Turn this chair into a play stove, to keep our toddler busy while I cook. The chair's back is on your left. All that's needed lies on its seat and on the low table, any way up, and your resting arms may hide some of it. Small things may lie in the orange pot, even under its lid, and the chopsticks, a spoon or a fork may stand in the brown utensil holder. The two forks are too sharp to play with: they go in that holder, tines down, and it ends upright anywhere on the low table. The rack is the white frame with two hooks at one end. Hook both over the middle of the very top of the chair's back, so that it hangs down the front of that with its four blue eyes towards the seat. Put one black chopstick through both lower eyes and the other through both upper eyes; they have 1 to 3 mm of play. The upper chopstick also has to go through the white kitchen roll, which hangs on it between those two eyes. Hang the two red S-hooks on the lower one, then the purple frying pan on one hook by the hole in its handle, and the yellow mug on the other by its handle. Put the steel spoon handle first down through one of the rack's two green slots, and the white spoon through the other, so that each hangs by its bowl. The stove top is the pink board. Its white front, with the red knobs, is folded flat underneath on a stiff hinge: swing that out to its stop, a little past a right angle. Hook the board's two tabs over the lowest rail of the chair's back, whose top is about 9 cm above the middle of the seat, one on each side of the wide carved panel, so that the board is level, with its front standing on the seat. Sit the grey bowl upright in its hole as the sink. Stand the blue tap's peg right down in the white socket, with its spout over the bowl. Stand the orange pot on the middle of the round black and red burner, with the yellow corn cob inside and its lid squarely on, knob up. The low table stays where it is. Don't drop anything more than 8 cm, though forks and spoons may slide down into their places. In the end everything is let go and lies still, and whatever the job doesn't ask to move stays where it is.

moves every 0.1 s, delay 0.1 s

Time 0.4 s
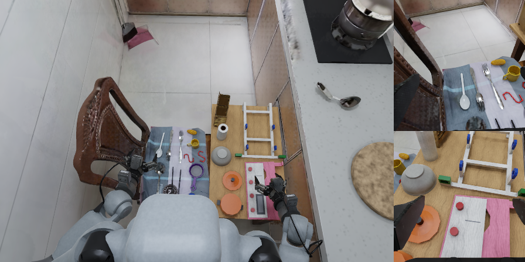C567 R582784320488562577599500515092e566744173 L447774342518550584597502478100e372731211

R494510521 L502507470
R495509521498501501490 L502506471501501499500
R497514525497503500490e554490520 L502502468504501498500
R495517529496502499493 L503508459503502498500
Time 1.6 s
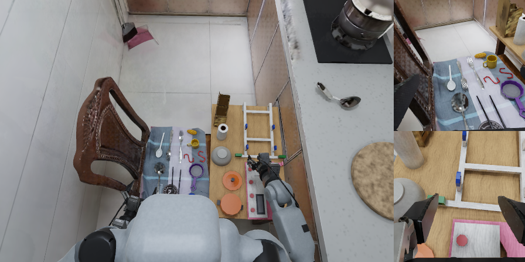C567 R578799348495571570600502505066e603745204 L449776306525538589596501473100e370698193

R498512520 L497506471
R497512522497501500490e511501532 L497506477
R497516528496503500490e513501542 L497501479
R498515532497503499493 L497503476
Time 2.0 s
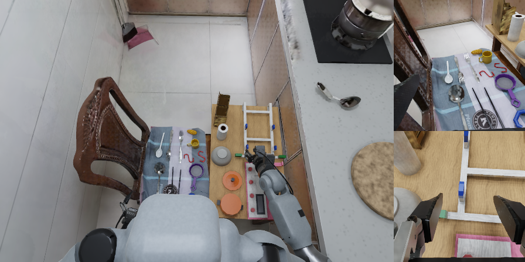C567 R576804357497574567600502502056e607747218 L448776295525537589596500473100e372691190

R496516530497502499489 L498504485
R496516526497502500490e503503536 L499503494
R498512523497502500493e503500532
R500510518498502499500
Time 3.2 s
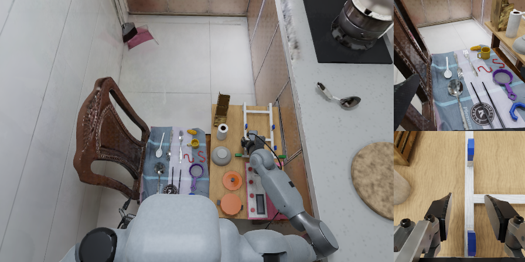C567 R573814376501578563600502496039e610747245 L448777290525538589596500473100e373687189

R500503505
R501502502e505493507
Re506492506
R502501500
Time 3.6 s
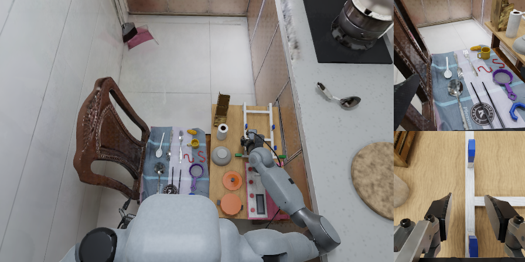C567 R573815377502578562600501495039e612745248 L448777290525538589596500473100e373687189

hold
hold
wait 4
R501507505
R502514510
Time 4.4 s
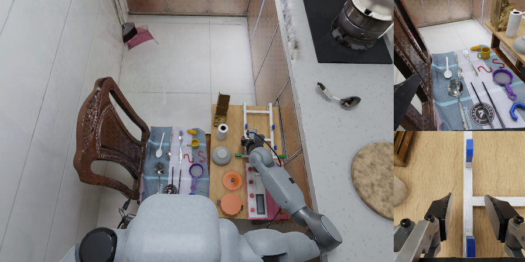C567 R574815378502578562600501495039e612744249 L448777290525538589596500473100e373687189

R502519513499501500500e498498518
R502519513e499496520
R503515512
R503513510
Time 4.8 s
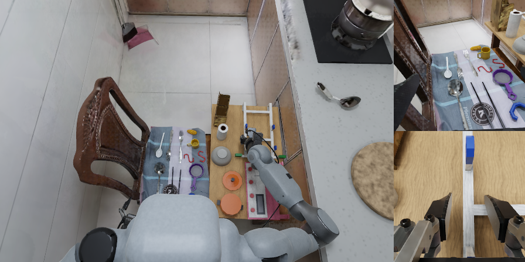C567 R575822382503579561600501494039e611744254 L448777290525538589596500473100e373687189

R500511508
R501509507e501494511
R500507505e504492512
R502506504
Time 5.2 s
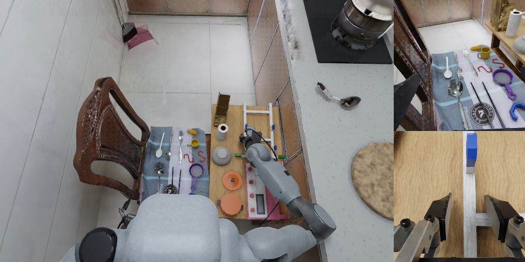C567 R574826386503579561600501494039e610744258 L448777290525538589596500473100e373687189

R501506504
R500505504
R499505504e501496508
R499504504e502494508
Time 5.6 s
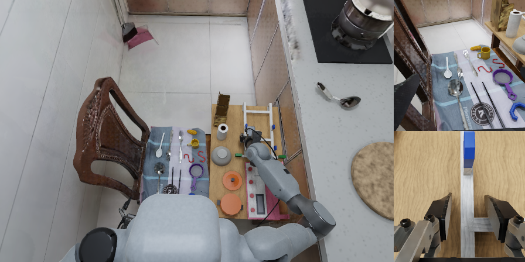C567 R575828387503579561600501494039e610743260 L448777290525538589596500473100e373687189

R501503502500499500461
R501501500500500500461
R502500499500500500472
R500500500500500500487
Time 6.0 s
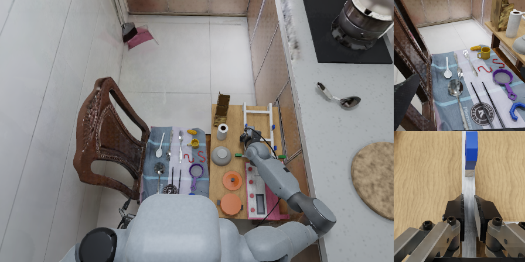C567 R575829388503579561600501494014e611741262 L448777290525538589596500473100e373687189

R500500500500500500487
R500500500500500500487
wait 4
R500488500
R500477500
R495459500502498501490
R491448500504496502490
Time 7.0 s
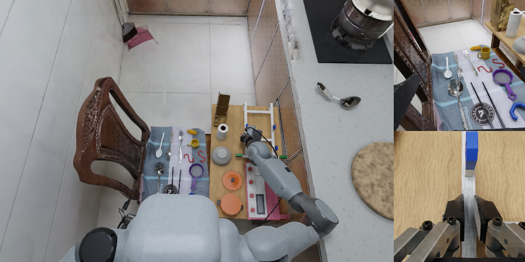C567 R575825387502580560600501494014e613739261 L448777290525538589596500473100e373687189

R483442495506493504490
R478441491508491506490e523469483
R474443488508490507490e523467482
R474445486508489506490
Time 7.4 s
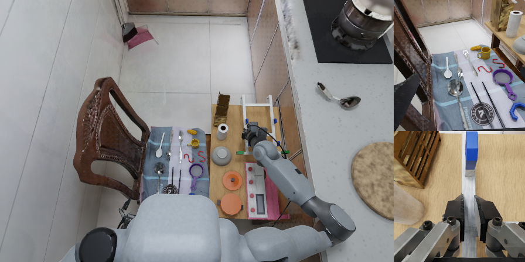C567 R570803384492574566600508504014e620730255 L448777290525538589596500473100e373687189

R473443487508489506490
R475443487508490506490
R472445487508490507490
R470447485508489507490
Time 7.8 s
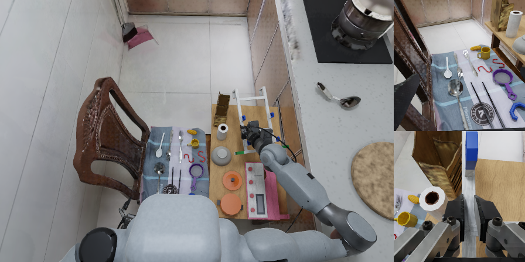C567 R560782379476566571597515519014e627718248 L448777290525538589596500473100e373687189

R463453484509488507490
R457459484510488508490
R457473484508489507490
R463483486507490506490
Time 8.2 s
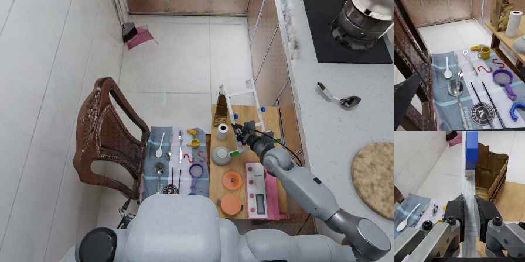C567 R545765373458553573591522536014e630711244 L448777290525538589596500473100e373687189

R464486488506491506490
R476493491504495503490e498509498
R474493491504494503490e496513499
R468490490505493505490
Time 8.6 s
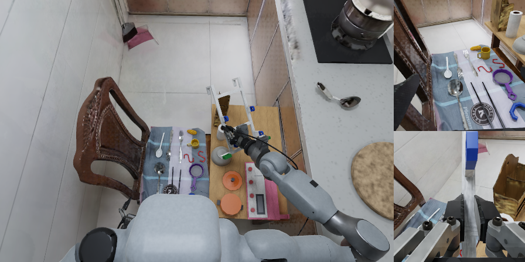C567 R534761369447545572585524547014e629712243 L448777290525538589596500473100e373687189

R462488489506492506490
R474493492504494504490
R474494491504494504490
R469492490506493505490
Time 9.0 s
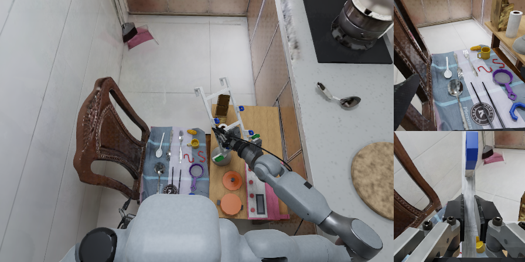C567 R523758365439537570579526556014e628717244 L448777290525538589596500473100e373687189

R462491488506491506490
R475495491503494504490
R476494493504495504490e492517502
R470491491506493505490e490522503
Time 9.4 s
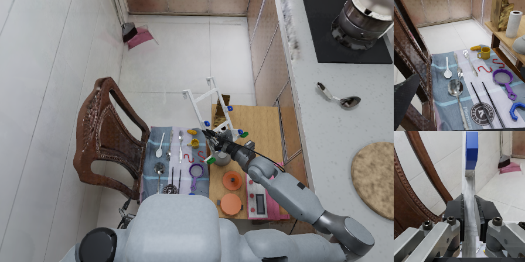C567 R511756362430529566572527564014e625723245 L448777290525538589596500473100e373687189

R463490488506492507490
R478493494504495504490
R477494493504495504490
R470492491505493504490
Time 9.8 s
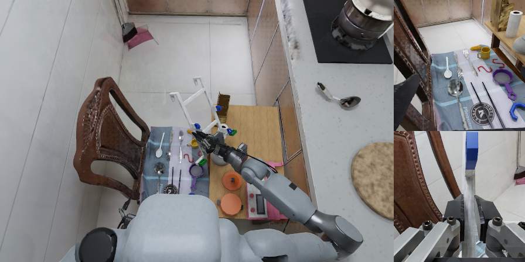C567 R500753358423520561564527572014e622730247 L448777290525538589596500473100e373687189

R462490488506491506490
R476493493504495504490
R478494493504495504490e487518504
R471491491506493504490e483523506
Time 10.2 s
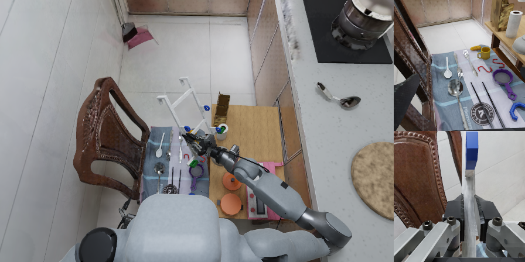C567 R489750354417511554555525579014e617737250 L448777290525538589596500473100e373687189

R464489489506492506490
R477493494504495504490
R477494493504495504490
R471491491506493505490
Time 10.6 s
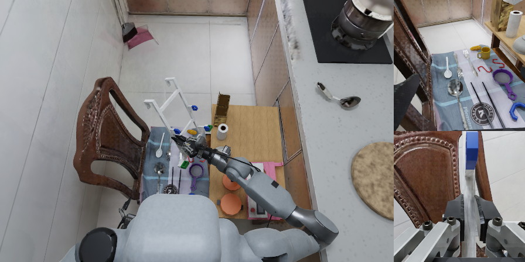C567 R478748351412503547547523585014e611745253 L448777290525538589596500473100e373687189

R463490488506491506490
R477494493504495504490
R477493493504495504490e482515507
R471492490505493504490
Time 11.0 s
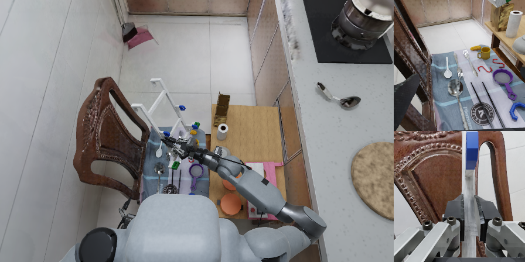C567 R467745347408494539537519591014e604750257 L448777290525538589596500473100e373687189

R464489489506492506490
R477493494504495504490
R477494493504495504490
R471492491506493504490
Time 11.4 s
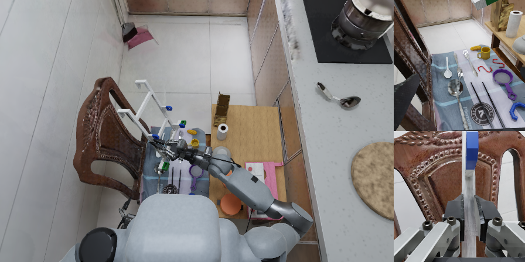C567 R456742343406486530528516595014e595756262 L448777290525538589596500473100e373687189

R463490488506491505490
R477494493504494504490e477512508
R478495494504495504490e476512506
R476493494505495504490
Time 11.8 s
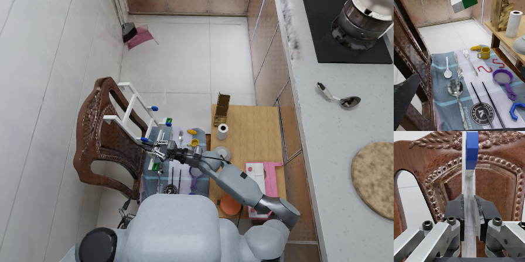C567 R444740339404479520518510598014e586760267 L448777290525538589596500473100e373687189

R474491492505494504490
R479494493504495503490
R485497496503497502490
R487496496502497502490
